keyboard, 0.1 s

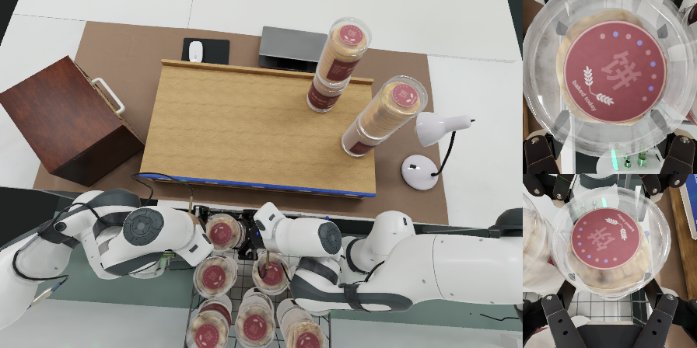R -50 816 31, -66 75 5, 8 1 100, 82. L -133 812 36, 19 98 1, -4 2 -100, 79. Camera 970, 4 96 27, 100 -4 0

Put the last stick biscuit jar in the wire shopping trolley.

R> d1 x8 L> a2 x8
